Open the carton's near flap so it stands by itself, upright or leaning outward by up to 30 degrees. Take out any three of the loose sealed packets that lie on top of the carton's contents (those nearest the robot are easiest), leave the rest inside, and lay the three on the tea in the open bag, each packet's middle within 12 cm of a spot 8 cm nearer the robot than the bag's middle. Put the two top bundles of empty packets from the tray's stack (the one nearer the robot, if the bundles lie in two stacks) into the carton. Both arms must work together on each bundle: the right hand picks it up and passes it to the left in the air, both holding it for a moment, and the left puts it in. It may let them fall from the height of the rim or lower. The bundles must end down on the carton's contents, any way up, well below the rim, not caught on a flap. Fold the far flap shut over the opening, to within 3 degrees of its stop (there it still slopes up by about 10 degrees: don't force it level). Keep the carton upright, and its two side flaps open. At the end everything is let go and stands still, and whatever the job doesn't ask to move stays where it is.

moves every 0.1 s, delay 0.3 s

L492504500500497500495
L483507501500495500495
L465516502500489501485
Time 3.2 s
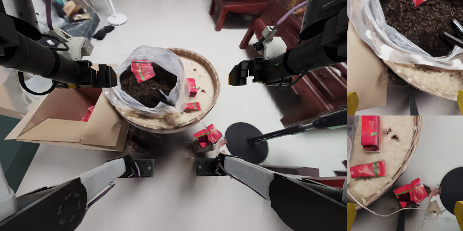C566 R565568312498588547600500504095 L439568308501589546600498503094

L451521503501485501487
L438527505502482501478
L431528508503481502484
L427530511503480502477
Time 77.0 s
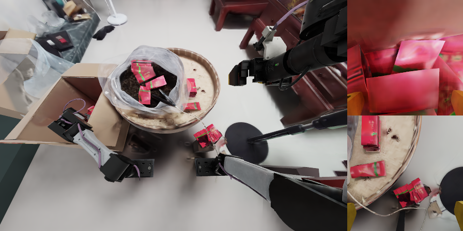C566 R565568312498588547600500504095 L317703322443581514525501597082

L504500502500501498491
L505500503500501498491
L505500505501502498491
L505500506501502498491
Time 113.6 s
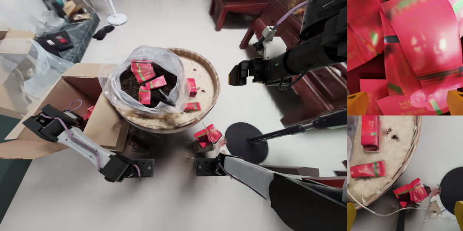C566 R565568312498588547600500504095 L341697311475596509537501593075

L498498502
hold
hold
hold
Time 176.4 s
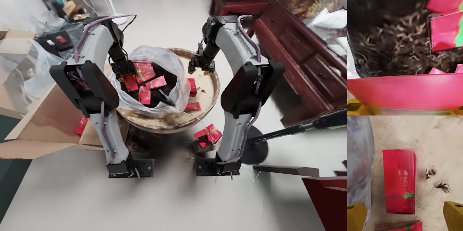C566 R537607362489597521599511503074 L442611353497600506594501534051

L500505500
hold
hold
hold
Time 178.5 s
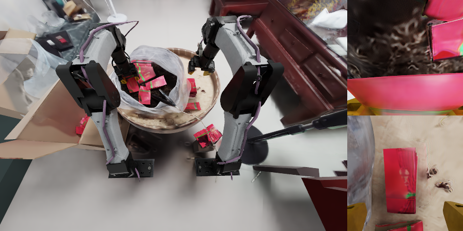C566 R537607362488597521599511503074 L442615355498600504594501533051

R496540505493501493495 L499515502
R498535505494501493500 L499514502
R500532502494501493500 L499507502
R501527502496501494500 L500502502
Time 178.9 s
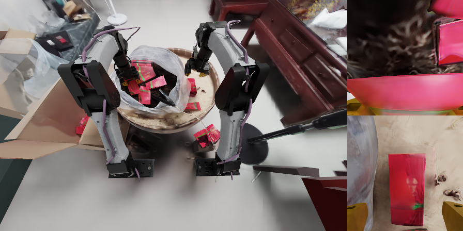C566 R533614365490598518599509504070 L442621354498600502594501533051

R504525499495501494500 L500502501
R504520498496501495500 L500502501
R505521498496501495500 L500502501
R504521498496501495500 L500502501
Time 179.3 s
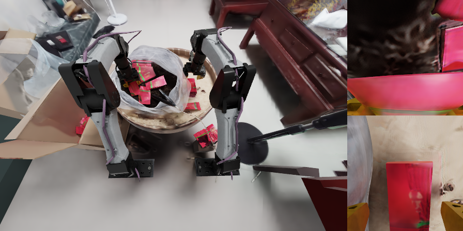C566 R531621366494599515600506504069 L442623354498600503594501533051

R503522499497501495500 L500502501
R503525499496501495500 L500502501
R503526499496501495500 L500502501
R504525497496501495500 L500502501
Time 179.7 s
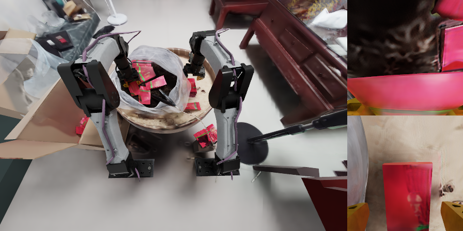C566 R531623366496599514600503504069 L442623354498600503594501533051

R504521497496500495500 L500502501
R504517497496500496500
R504516497496500496500
R504515497497501497500
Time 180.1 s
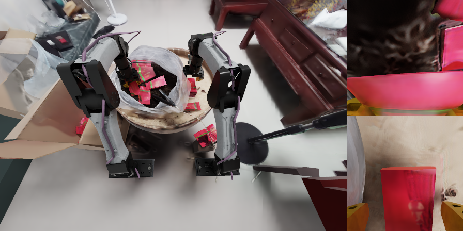C566 R531625367498599513600502504069 L442623354498600504594501533051

R504513496497501497500
R504512496497500497500
R503509497497500498500
R502508497
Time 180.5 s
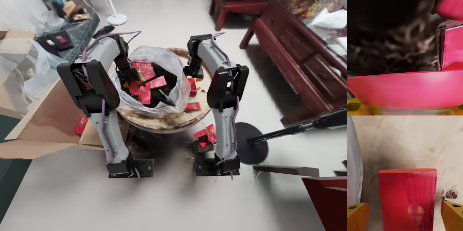C566 R531627367499599513600500504069 L442623354498600504594501533051

R501504497
hold
hold
R500501498 L499501500500500500519
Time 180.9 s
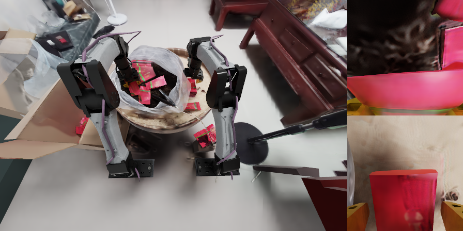C566 R532630366501599511600498503069 L442623354498600504594501533051

R500502498 L500501500500500500519
R500502498500500500495 L500500498499500500511
R500502498500500500495 L500500495
R501501499500500500491 L500500495
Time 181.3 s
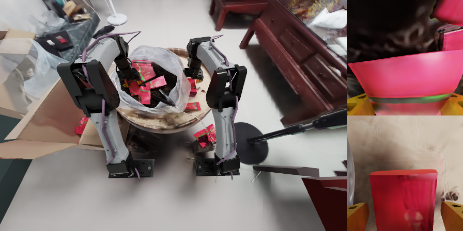C566 R532630366501599511600498503069 L442624355498600505594501533063

R501500499500500499491 L500500495
R501499500500500500491 L500500496
R500498501500500500491 L500500497
R500498500500500500491 L500500498
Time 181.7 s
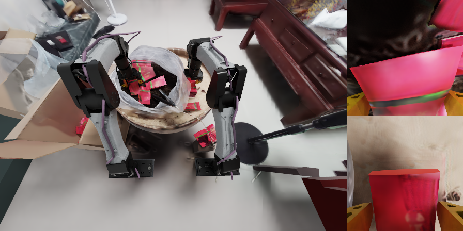C566 R532630366501599510600498503059 L442624356498600506594500533069

R500498501500500500491
R500498501501500501495
R500498502501500501495
R500498501501500500495 L499490501502500501500
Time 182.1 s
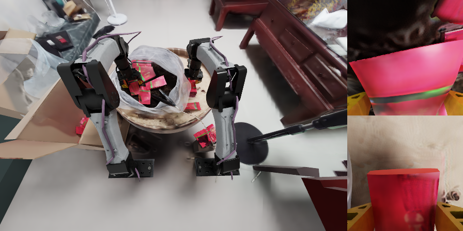C566 R532631365502600510600498503053 L442624355498600504594501533069

R500498501501500500506 L499481500504500501500
L499462497507501502500
R500498501 L498445495511501503500
L503435486517504504500
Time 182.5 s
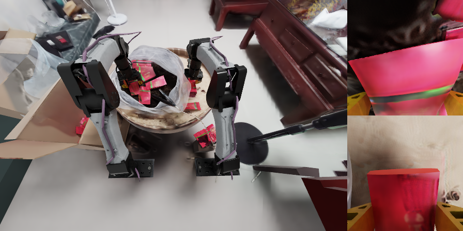C566 R532631365502600510600498503053 L442624354498600504594501533069

L508434477523508505500
L515448464527513506500
L519461463531516506500
R500489500 L524469468534519506500
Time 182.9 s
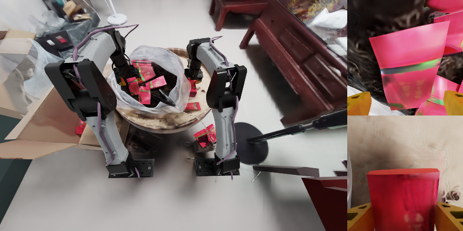C566 R532631365502600510600498503053 L442614351497599510595499532069

R501480499 L525470475537521505500
R507468497502501501500 L529470482539522503500
R513460495504502501500 L534471484538523502500
R522453487505504501500 L540474488537524500505
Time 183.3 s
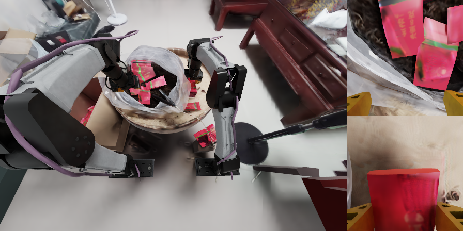C566 R532630365502600510600498503053 L448605330497595531599497517069

R530442483507506501500 L545476491535526498505
R525440472506513501500 L550480494533527495508
R516445463505518501500 L554482497531528494506
R497457448500525501500 L556483500530527493507
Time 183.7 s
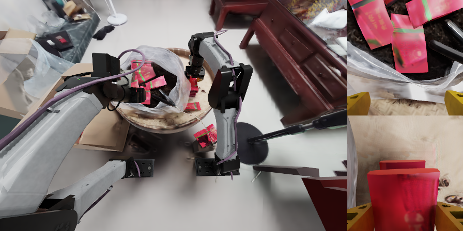C566 R534622363501599511600498502053 L457602318507582557600496493072

R485465439497530501500 L556483501528527492505
R466476444496532502500 L551481503527524491506
R456484450495534502500 L547479503526522491500
R452495463494533502500 L540478503524519491500
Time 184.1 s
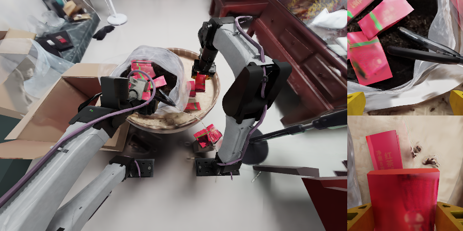C566 R539606351504599515599499484053 L472604313529568567594494465081

R452503471494532502500 L535477502522517492500
R459505480495528502500 L527476503520513493500
R463508487495525502500 L522477503517510494500
R473509491495520501500 L515480503514507495500
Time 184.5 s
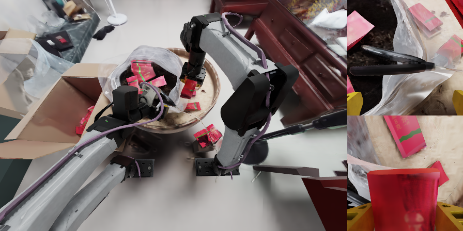C566 R523601336505599509591499459053 L485606311548556568584494446086

R480507492495516501500 L510483503511505496500
R489504494496511501500 L506486502509503497500
R495501496497507501500 L505488502508502498500
R498501497497504500500 L504489501508502498500
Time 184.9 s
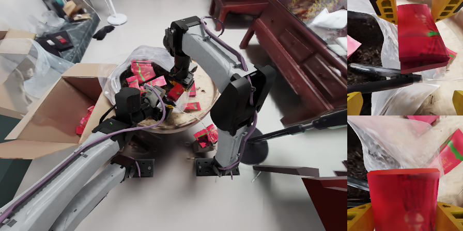C566 R511603333506600507581499442053 L490603311556548568579496438086

R498501497497503500500 L504489501507502498500
R498502497497502500500 L503489501507502498500
R498503497 L503489502506501498500
R498502498 L502492501504501499500
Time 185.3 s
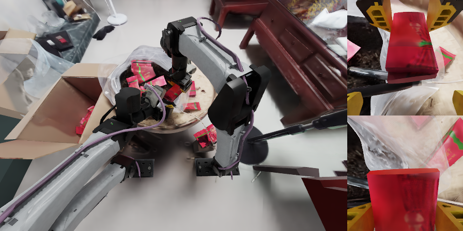C566 R509603332506600505577499437053 L491603311557546568578496437086

R499501498 L501496500
hold
hold
hold
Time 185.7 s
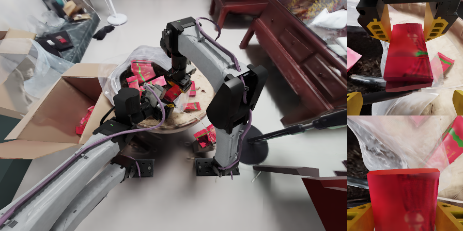C566 R509604332506600503576498435053 L492600311559541570577499436086

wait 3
R509497503502497500500
R518495505502493499500
R539490511504486498500
R557482517507480498500
R569479527510475498500
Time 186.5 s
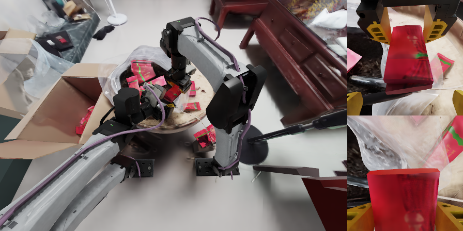C566 R509604331506600502577497436053 L492600311559541570577499436086

R569479533512470497500
R554492544512466496500
R541505552510463496500
R526515557508465497500
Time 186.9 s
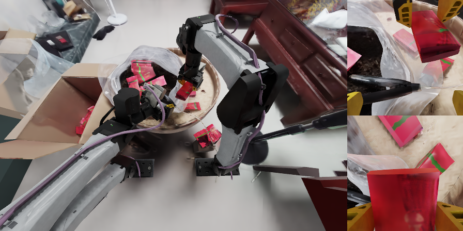C566 R525602335506600504585497448053 L492600311559542569577499436086

R518522561507467498500
R508527551504473499500
R501525541503477499500
R493524530502483500500
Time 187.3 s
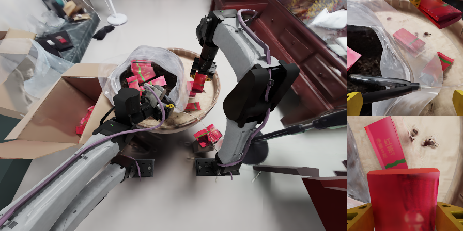C566 R538603349505599513597499475053 L491600311559542569577498436086

R488524523501487500500
R484525518499490500500
R482526515499492500500
R482522511498494500500
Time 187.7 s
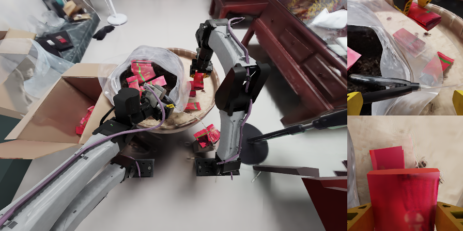C566 R539613361503599513600498495053 L491600311559542569577498436086

R485518506498495500500
R492510506500497501500
R498505503
R500502502
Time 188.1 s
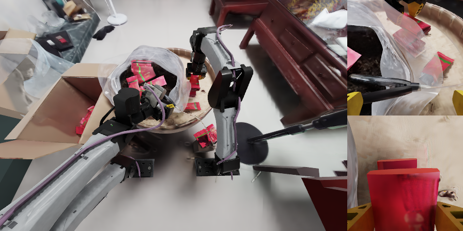C566 R534621365502599511600497501053 L491600311559542569577498436086

R500502502
R500502502
R500502502
R501501503
R501500503
R501500502
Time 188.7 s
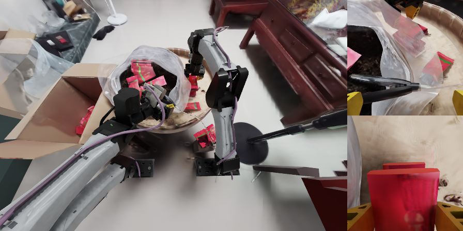C566 R532622365502599510600498502053 L492600311559542569577499436086

R500500502
hold
R500498501
R500498500
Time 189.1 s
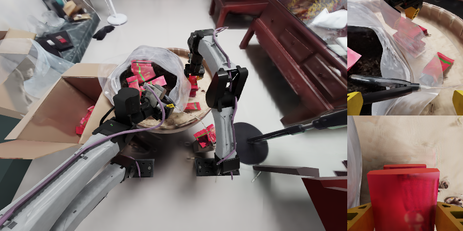C566 R532623366502599511600498503053 L492600311559542569577499436086

R500498500
R500498500
R500498500
R500498500
R500498500
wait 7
R500503500
R499508500
R500508500
R499508501
R499505503
R499505503
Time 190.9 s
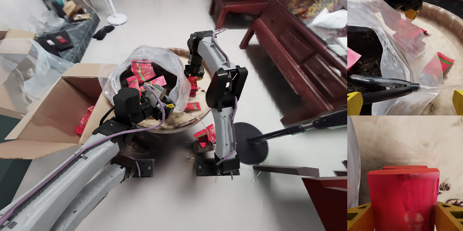C566 R532625365502599510600498504053 L492600311559542569577499436086

R500506502501500500500
R499504503
R499504503
R499505502
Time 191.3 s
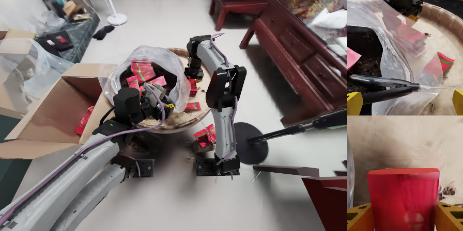C566 R532629365502600509600498504053 L492600311559542569577499436086

R500504500
hold
hold
hold
